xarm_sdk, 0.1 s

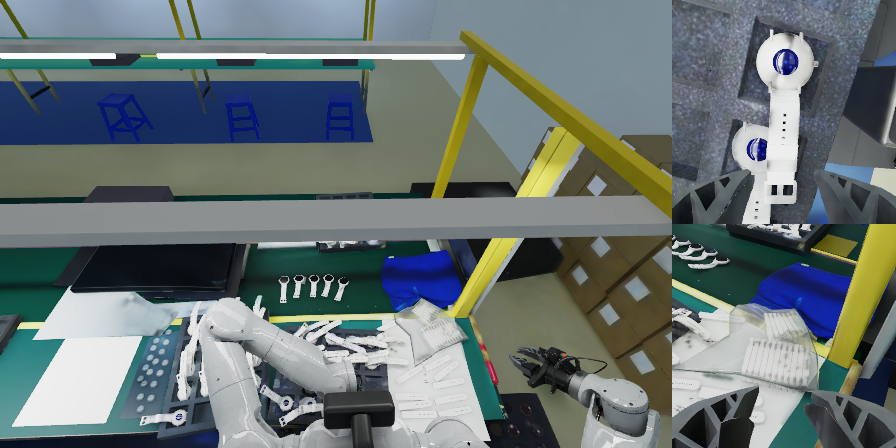R 257 -511 273, 72 39 -57, 49 -87 3, 32. L 181 34 91, 0 -1 -100, -99 -17 0, 34. Camera -82 51 1178, 71 -3 -71, -3 -100 1
right.set_servo_cartesian([256.8, -511.3, 273.1, 176.8, -55.0, 32.0])
right.set_gripper_position(343)
left.set_servo_cartesian([181.1, 34.0, 90.7, 179.7, -0.3, -80.1])
left.set_gripper_position(364)

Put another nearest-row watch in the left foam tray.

right.set_gripper_position(342)
left.set_servo_cartesian([180.7, 33.9, 90.8, 179.8, 0.1, -80.2])
left.set_gripper_position(366)
